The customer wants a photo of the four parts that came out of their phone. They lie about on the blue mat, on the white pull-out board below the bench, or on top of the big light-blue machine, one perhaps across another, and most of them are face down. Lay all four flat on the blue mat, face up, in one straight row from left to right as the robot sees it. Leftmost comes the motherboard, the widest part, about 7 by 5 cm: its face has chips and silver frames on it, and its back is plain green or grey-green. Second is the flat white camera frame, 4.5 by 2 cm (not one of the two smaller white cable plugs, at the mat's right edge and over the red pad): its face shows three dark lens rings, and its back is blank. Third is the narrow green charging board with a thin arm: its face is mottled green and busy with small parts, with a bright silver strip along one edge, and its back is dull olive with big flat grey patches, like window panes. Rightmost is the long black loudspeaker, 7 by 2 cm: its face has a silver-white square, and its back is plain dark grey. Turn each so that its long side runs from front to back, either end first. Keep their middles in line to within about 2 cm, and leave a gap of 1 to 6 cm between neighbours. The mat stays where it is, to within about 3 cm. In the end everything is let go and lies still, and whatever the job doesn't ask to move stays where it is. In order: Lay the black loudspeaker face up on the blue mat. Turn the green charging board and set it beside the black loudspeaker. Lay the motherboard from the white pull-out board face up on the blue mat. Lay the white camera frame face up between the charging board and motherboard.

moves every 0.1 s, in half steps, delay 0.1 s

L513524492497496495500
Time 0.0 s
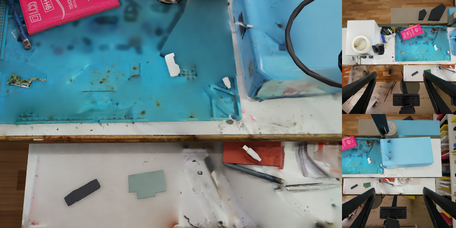C570 R575639315498589546600502502098 L438636315496587549600503504098

L525548483493492491500
L545586468488480486500
L560606458486470482500
L566620449481458479495
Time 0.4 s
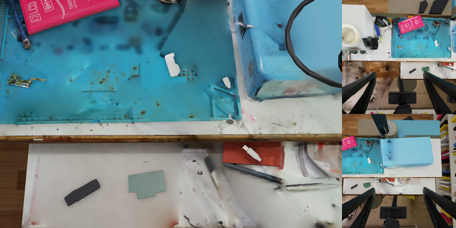C570 R575639315498589546600502502098 L445651311500592540600497507098

L564626450478448481495
L561628454478442485494
L559630456477440489500
L555630455478440497500
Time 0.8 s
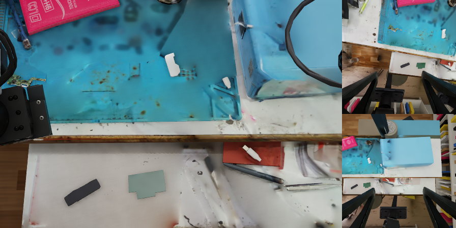C570 R575639315498589546600502502098 L458675303501597524596492527090

L553632457482442501500
L550638461485448506500
L546644460486452510500
L535624465490464511500
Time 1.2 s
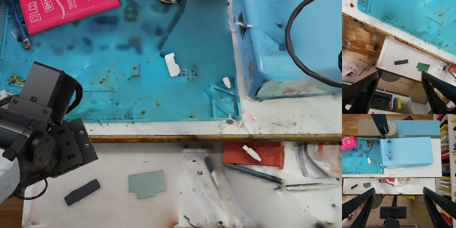C570 R575639315498589546600502502098 L469699296495599513589498545090

L524604473495472509500
L510572487501482506500
L503552492501490506500
L498526498503494505500
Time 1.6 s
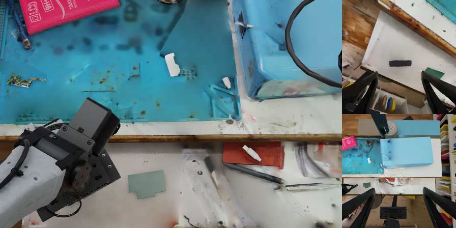C570 R575639315498589546600502502098 L472714292491599509585503553090

L498512502503496505500
L495502503
L497502506
L497502506
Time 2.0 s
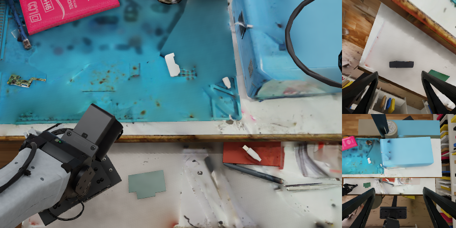C570 R575639315498589546600502502098 L472716292490599509584504554090

L497502504
hold
hold
hold
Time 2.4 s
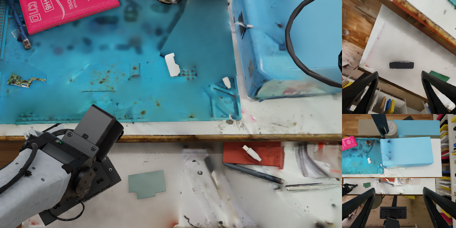C570 R575639315498589546600502502098 L472716292489599510584504554090

hold
hold
hold
L504516501
L508534501
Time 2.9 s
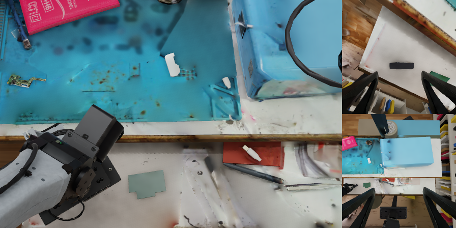C570 R575639315498589546600502502098 L472716293489599511584503554090

L505544497
L501546494496502499500
L497538494496502501500
L493532489494502503500
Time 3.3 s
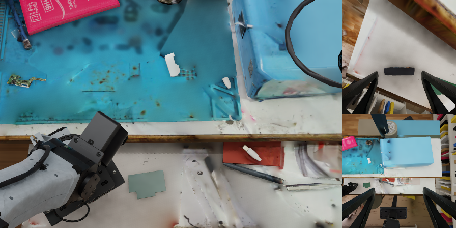C570 R575639315498589546600502502098 L473724293489599511584503554090

L490522484494502503500
L487520480492500503500
L485520478491500505467
L485520476489502505467
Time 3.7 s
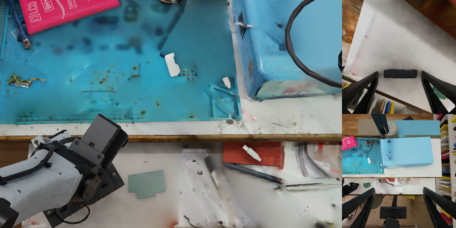C570 R575639315498589546600502502098 L474725293490599512584502554073

L480514469487502506483
L480514469487502506491
R477506507507492505500 L480516469487502506491
R452514513514484512500 L482516471489502507491
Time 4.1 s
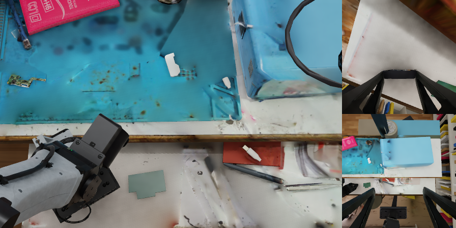C570 R575640316498589546600501502098 L474725293490599512584502554066

R411534518538470532494 L498484498500502500490
R374546519558460549494 L515454524511502493490
R356554506564448562487 L521426537514496484490
R349556499559438567490 L531404553518490474490
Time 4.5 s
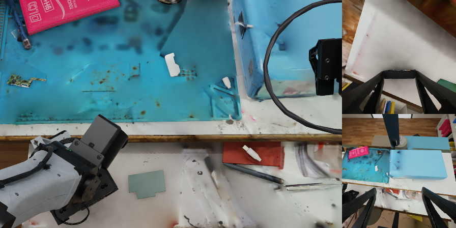C570 R563649323477568569597511521089 L473722292490599511584502554066

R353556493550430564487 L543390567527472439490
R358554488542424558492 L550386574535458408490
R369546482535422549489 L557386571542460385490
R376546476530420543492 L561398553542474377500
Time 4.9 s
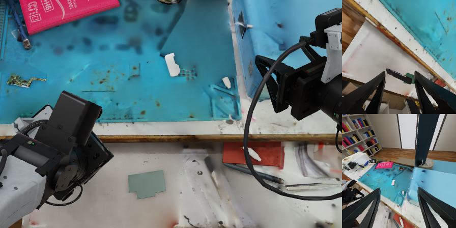C570 R544658329440530574580518558073 L477704307521590538564458564056

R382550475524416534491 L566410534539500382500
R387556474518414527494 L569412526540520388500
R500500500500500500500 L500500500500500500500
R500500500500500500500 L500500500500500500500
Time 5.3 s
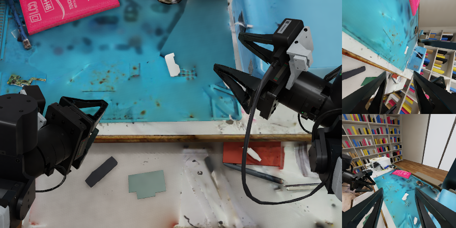C570 R530669330416516552554521582065 L481695314554562557532422554056

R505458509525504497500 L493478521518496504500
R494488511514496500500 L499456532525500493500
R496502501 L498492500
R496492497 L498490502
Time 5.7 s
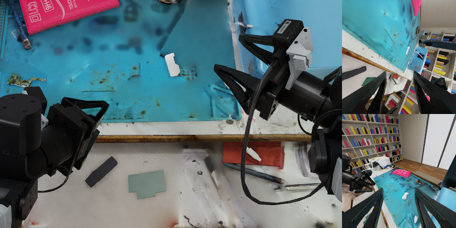C570 R532665331418512557558512581065 L481694316551560561534420550056

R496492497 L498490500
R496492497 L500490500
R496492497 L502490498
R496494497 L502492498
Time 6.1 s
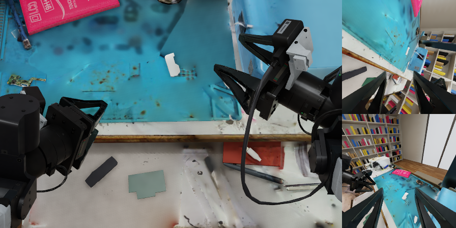C570 R532665331418511556557512581065 L481694317551560561533420551056

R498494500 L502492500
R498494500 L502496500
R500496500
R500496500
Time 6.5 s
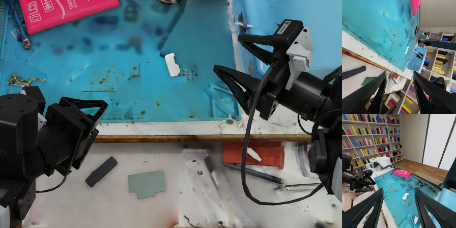C570 R532664331418511556557512581065 L481693316552559561533420550056

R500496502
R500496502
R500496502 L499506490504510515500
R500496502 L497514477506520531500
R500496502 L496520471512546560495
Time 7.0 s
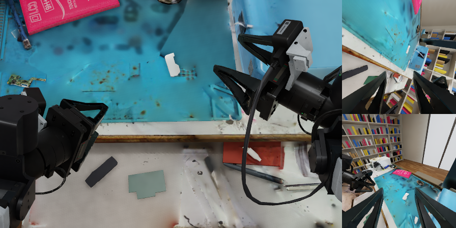C570 R532664331418511556557512582065 L481695313552563557539423550056

R500496502 L494520473519568583495
R500496502 L494512483525590592492
L493512491529602593494
L491520491524612590493
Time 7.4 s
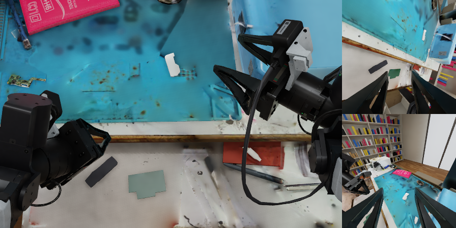C570 R532664331418511556557512582065 L481700305542582539581447525046

R500496502 L491524491520618588500
L491526495515624579500
L489530494510628574500
L488534498505622563500
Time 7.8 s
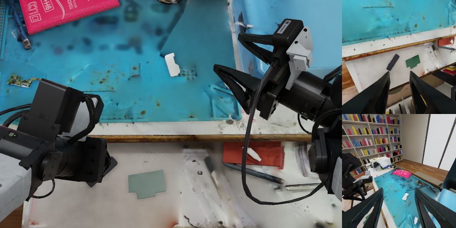C570 R532664331418511556557512582065 L480705299525595518593482468042

L492534503502614555500
L493538509503578537500
L494540513505546523500
L496536514506522513500
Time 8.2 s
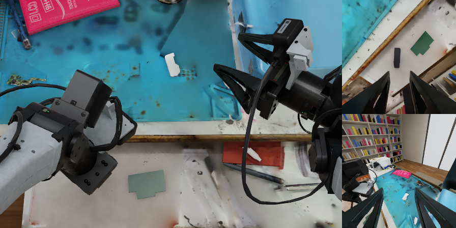C570 R532664331418511556557511582065 L479711298512599509572498430042

L497536506503512508500
L495534495499506508500
L493532489497504508500
L493524489497502508500
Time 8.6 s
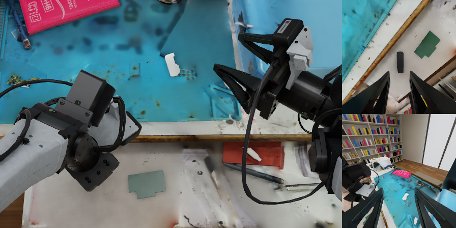C570 R532664331418511556557511582065 L479714300511599511569500427042

L495520491497502506500
L495518491497502506500
L495518491497502506500
L495516491497502506500
